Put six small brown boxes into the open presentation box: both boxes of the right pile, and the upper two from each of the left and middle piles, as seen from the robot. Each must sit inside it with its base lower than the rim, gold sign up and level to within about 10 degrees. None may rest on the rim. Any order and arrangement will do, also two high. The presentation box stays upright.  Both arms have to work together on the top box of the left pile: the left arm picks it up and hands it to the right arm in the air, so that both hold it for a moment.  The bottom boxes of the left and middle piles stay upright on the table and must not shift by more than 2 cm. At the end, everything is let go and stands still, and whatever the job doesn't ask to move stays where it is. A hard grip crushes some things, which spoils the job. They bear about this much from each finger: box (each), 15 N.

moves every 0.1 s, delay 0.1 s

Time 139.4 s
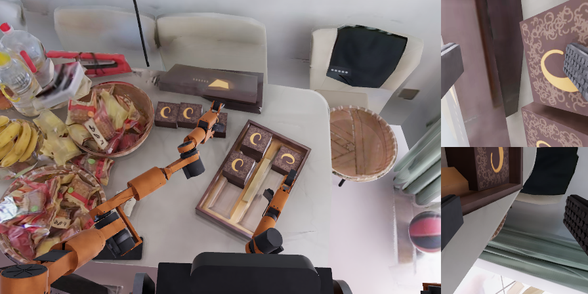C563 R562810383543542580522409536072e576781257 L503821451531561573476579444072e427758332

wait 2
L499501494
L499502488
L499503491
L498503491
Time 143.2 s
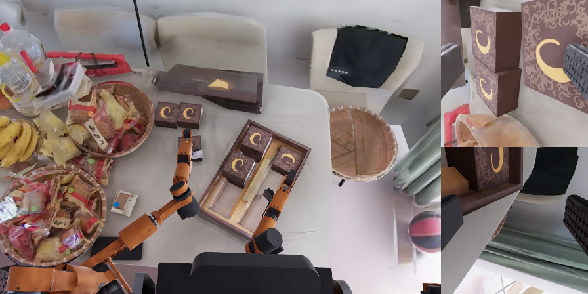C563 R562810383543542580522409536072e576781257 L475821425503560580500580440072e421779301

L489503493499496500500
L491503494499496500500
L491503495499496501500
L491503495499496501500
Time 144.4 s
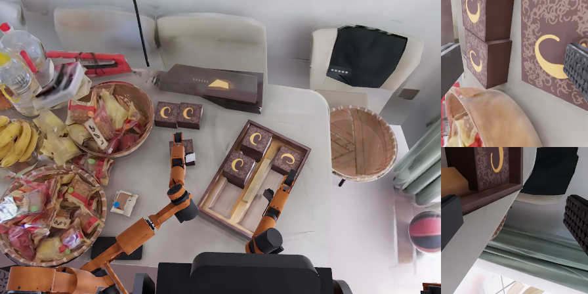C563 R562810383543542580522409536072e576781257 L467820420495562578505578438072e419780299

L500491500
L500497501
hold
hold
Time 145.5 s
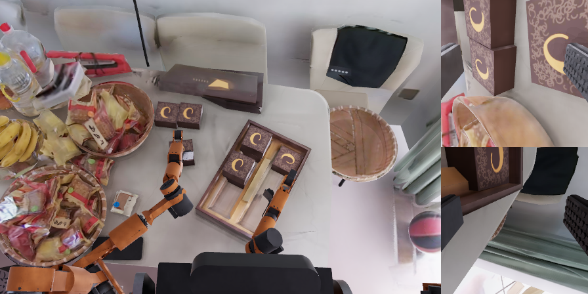C563 R562810383543542580522409536072e576781257 L469819422507565576493576435072e411777303

L502484511499519500500e462486518
L503482507500517500500e466485516
L502483505501513499500e472487512
L501489503501508499500e482492507
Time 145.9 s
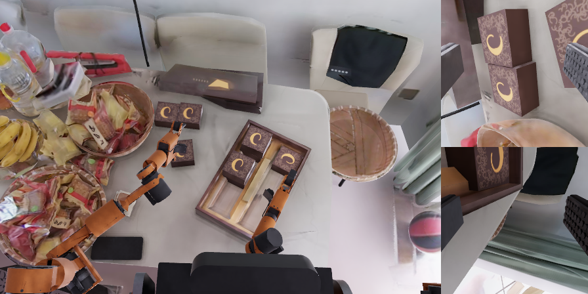C563 R562810383543542580522409536072e576781257 L470812426526565571477576439072e398773309

L500495502500503499500e493496503
hold
hold
hold
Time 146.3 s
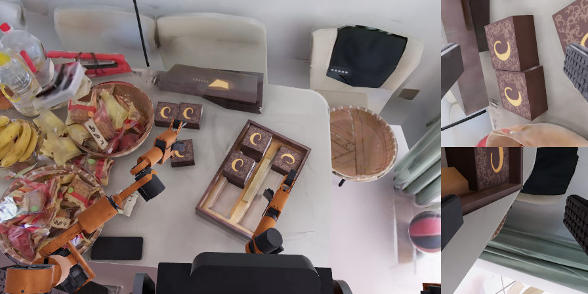C563 R562810383543542580522409536072e576781257 L470811426528565570476576439072e395771311

hold
L502502499500502501500e499499501
L506506499499505501500e496496505
L511511499498510501500e493492511
L513515499497514502500e489488515
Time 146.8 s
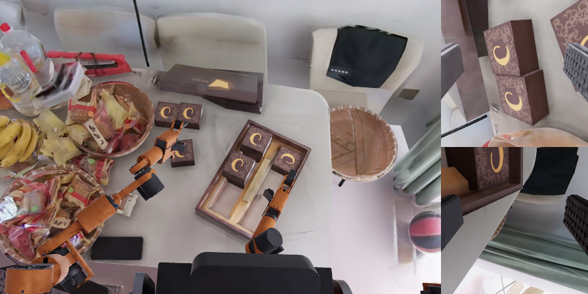C563 R562810383543542580522409536072e576781257 L473813426533566567470575441072e393769314

L512516500496515502500e487484519
L509513502497515501500e486481520
L505511503498514500500e484480519
L499507506499512499500e484478519
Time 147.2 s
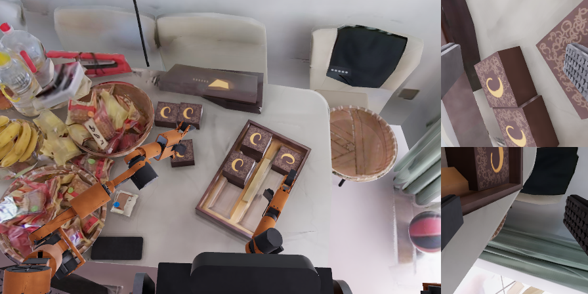C563 R562810383543542580522409536072e576781257 L477819426546570555455572447072e388762321

L495503510500510498500e485479517
L491499512501507498500e486480515
L490496513501505498500e488482513
L490496512502503499500e492486510
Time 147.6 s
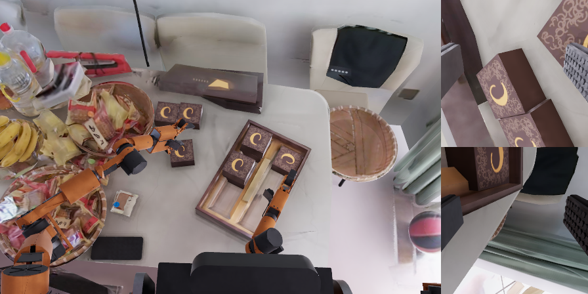C563 R562810383543542580522409536072e576781257 L475820430554568549450573453072e383754327

L494496508e495492505
L498498503e498497502
hold
hold
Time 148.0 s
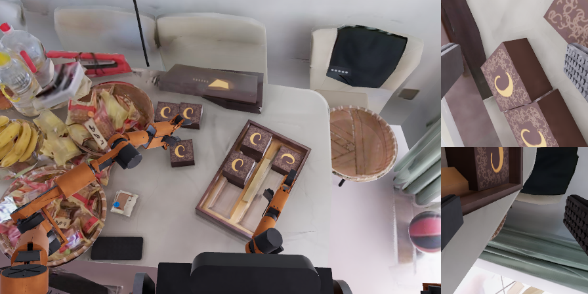C563 R562810383543542580522409536072e575781256 L473819432555567550451574454072e381752329

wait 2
R490489497500498500500e493497493
R471464490500494501500e476490478
R464446486500492502500e464484467
R476455488500494502500e470484473
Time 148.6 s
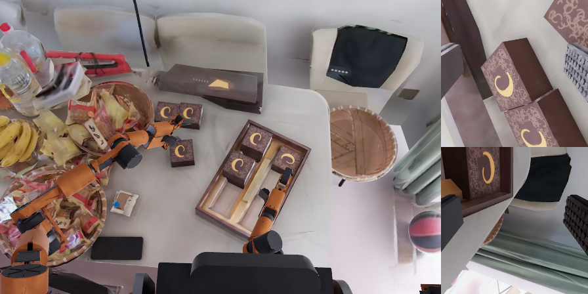C563 R551794379535542584519409538072e568778251 L473819432555567550451574454072e381752329

R492481494e487492487
R499497498
hold
hold
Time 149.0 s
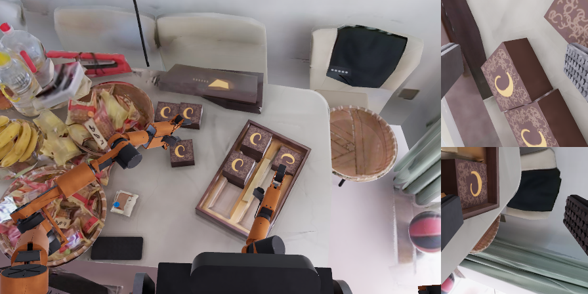C563 R550791379534542584519409538072e564776248 L473819432555567550451574454072e381752329

hold
R490501504501498501500e500501504
R463504515502491502500e502503513
R428508526504482503500e504505527
R402513531505475504500e506506538
R389519528505471504500e507505548
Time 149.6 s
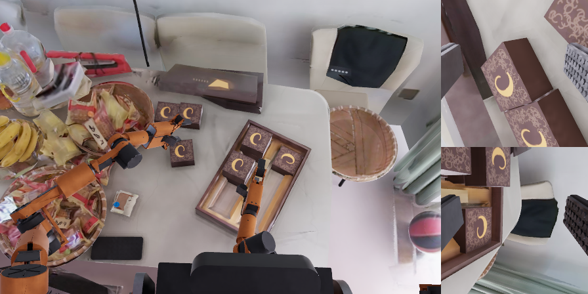C563 R523796388512539591514408537072e565777258 L473819432555567550451574455072e381752329

R389527523503470504500e508503555
R401535518501471503500e509499560
R422540517500475502500e509495561
R447543520499480500500e509491558
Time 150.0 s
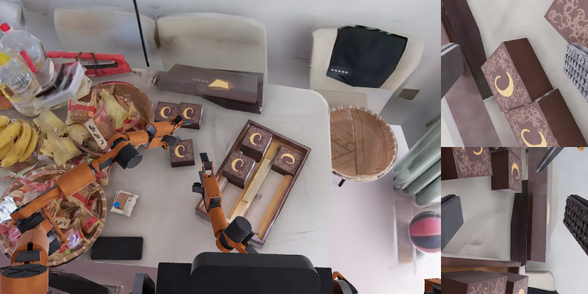C563 R479813398468537587501408540072e570777282 L473819432555567550451574455072e381752329

R470539525498485499500e508488552
R488530527498489500500e508488544
R498521524499493500500e507489533
R503512517500497499500e504493520
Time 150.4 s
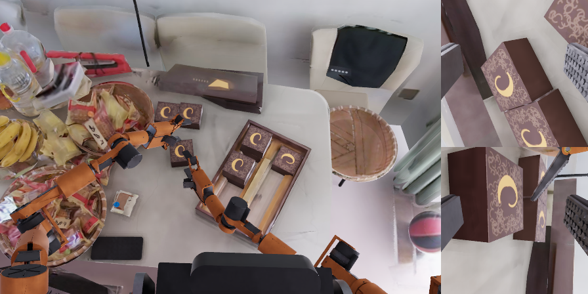C563 R474825407457539581495409542072e573773297 L473819432555567550451574455072e381752329

R501503507e501497508
hold
hold
hold
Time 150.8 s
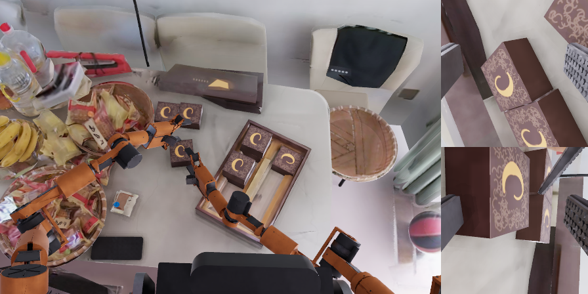C563 R475826409456540581494409541072e574772301 L473819432555567550451574455072e381752329

hold
L500504500
L500507501
L500508502500501499500
L500508502
L500504501e508509495
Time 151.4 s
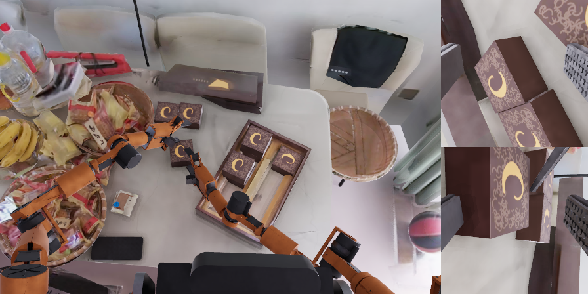C563 R475826409456540581494409541072e574772301 L472822433555567550451575455072e382752329

L500503500e509511493
L501506499
L501505499
L500505499
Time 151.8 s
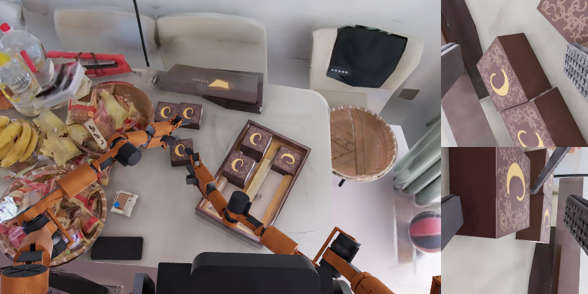C563 R475826409456540581494409541072e574772301 L472822434556566551451575456072e384754328

L500504501
L499503503
L500502501
L500502501
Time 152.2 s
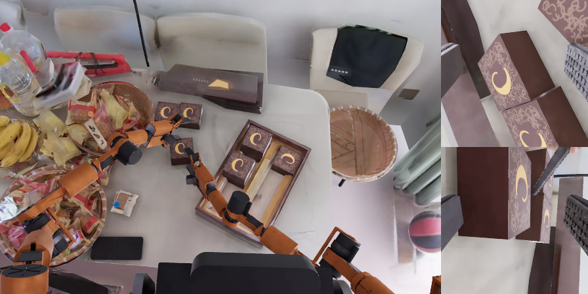C563 R475826409456540581494409541072e574772301 L472822436556565551452576456072e385754329

L499503502
L499502501e505503500
L499502501e505503499
L499503501
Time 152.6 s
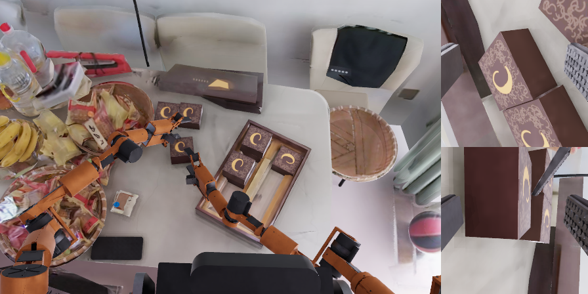C563 R475826409456540581494409541072e574772301 L472822437556565551452576456072e385754329

L499502501
L499502500
L500502500
L500502501
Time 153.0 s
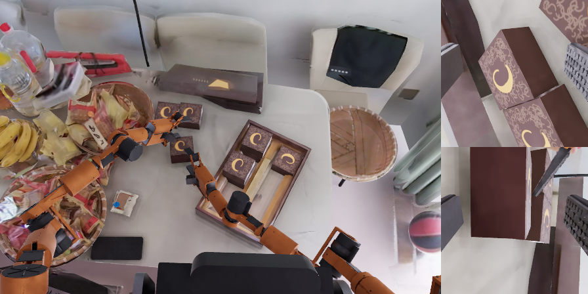C563 R475826409456540581494409541072e574772301 L472822438556565551452576456072e386754330

L499502501
L499502501
L499502501
L499502501
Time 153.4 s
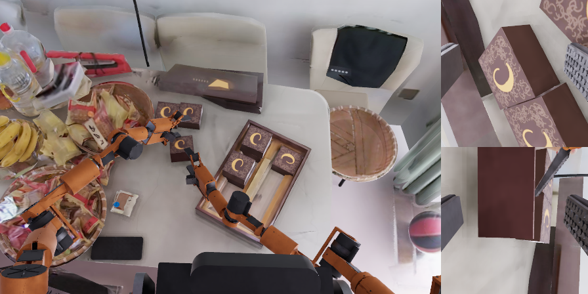C563 R475826409456540581494409541072e574772301 L472822438556566551452576456072e387753331

L499502501
L500502501
L500502501
L499502501
